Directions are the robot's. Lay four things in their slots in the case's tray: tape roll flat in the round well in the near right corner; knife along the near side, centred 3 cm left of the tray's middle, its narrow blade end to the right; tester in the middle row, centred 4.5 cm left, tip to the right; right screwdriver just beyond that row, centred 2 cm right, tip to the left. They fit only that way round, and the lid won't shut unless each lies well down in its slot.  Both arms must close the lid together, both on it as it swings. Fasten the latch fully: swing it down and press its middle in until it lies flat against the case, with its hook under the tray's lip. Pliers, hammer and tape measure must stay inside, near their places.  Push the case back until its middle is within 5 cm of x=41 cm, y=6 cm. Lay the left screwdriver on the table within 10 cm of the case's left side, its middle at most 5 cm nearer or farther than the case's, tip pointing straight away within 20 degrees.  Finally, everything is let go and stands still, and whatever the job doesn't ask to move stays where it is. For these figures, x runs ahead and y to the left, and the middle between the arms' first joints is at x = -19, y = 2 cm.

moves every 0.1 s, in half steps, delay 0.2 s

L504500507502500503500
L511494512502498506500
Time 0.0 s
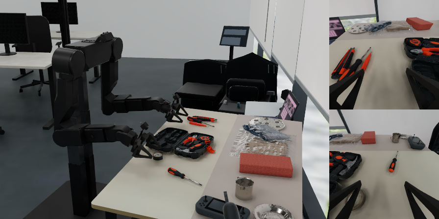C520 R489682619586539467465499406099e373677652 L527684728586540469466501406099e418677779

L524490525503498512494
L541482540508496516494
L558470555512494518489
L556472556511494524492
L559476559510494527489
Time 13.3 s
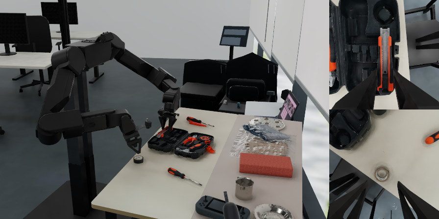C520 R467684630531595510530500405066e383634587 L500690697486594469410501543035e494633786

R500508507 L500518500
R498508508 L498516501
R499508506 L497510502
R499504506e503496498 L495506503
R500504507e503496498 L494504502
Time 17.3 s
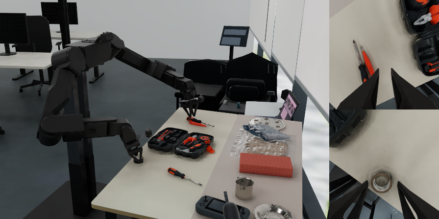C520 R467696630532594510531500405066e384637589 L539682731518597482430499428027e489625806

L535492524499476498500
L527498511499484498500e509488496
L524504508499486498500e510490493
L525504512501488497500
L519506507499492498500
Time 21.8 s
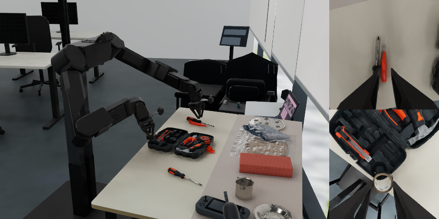C520 R481680662532594511531500405046e415643599 L548687739522597487450500413027e490626804

R514500514
R510504508
R505510504
R504512499e517480493
R504512499e519474489
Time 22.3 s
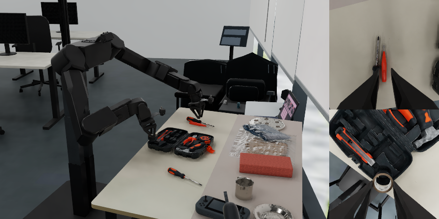C520 R483683666532594510531500405046e420642601 L548687739522597487450500413027e490626804

R504508492
R508506487
R502506489
R502502492
R502498492e504488492
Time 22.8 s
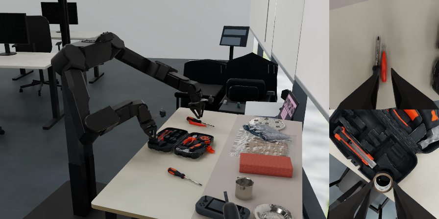C520 R484686668532594511531501405046e423641601 L548687739522597487450500413027e490626804

R502498492
R502496492
R505494489
R503496491
R501498490
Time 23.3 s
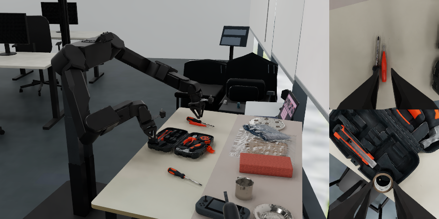C520 R483686668532594511532501405046e423640601 L548687739522597487450500413027e490626804

R500498493
hold
hold
hold
hold
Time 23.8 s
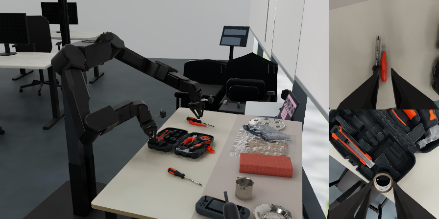C520 R484686667532594510531500405046e423639600 L548687739522597487450500413027e490626804

R498504501 L505512497
R497508499 L510522493
R496514498 L510536493
R496522498 L508542494
R496518498e505492497 L504528502
R493524497e505494497 L502526506
R497522495 L503522505
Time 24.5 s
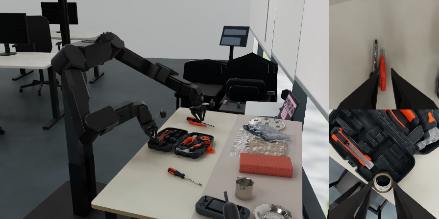C520 R484687667533594511531500405046e423639600 L550693737522597486450499413027e490628801

R499518496 L501522504
R499518496 L493516504
R499518498 L492510506
R499520498 L491508508
R497516499 L488504511
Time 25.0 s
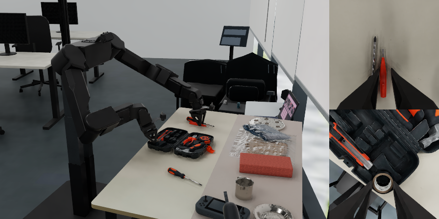C520 R484690666533594511531500405046e424639600 L550698737521597486450498413027e490630800

R496514501 L487500509
R494512502 L483500511
R496512501 L488500511
R494512502 L492500510
R494512502 L497500509
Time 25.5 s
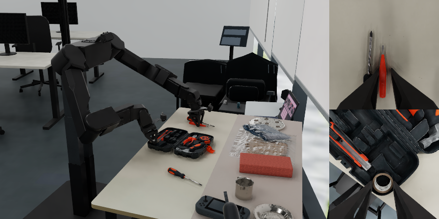C520 R485691666533594510531499405046e424639600 L548699738522597486450499413027e489631801

R497508502 L497500509
R499502503 L497500509
L498500508
L500500507
L502500506
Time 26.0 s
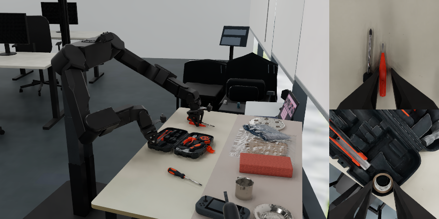C520 R484692665532594510531500405046e423639600 L547699738522597486450499413027e488631802

L501500504
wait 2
R500500500500500500514 L499500503500500500479
R500500500500500500505 L501500502500500500479
L499500496500500500491
L500500493500500500492
R502494499 L500490493500500500492
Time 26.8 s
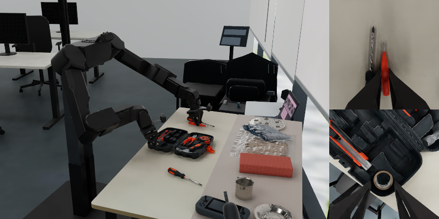C520 R484692666532594510531500405052e423639600 L547699740522597487450499413015e488630803

R502488499 L502480496
R504468499 L503458493
R506450501 L506436491
R510432501502500496500 L507422486497508495490
R516420494504504495500 L512414478494514492490
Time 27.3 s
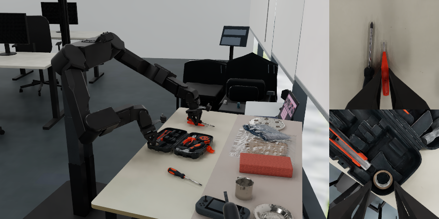C520 R483691665530595509530500405050e424638600 L544698740518598489451499413015e488630803

R521434470501512494500e512454475 L499430462494524492490
R525450447499520496500e506452472 L486450454494532494490
R526472430496524498500 L480468448495536496490
R525488433500526500500 L476478449498538497490
R528494426500530500500 L473482448501540497490
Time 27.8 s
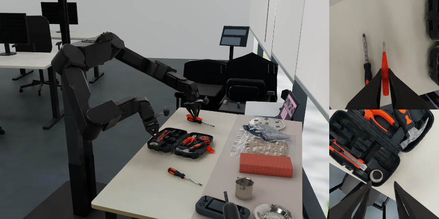C520 R487679658531595506518500402050e426631596 L541686734518597483435499424015e489625805

R530496418498534501500e495474482 L472480444498540497490
R529498421498532501500e498470482 L475478440498540497490
R534492417494530499500 L472480437498542497490
R531494420497530502495 L472480437497542495490
R532494419498532501495 L472482439497540495490
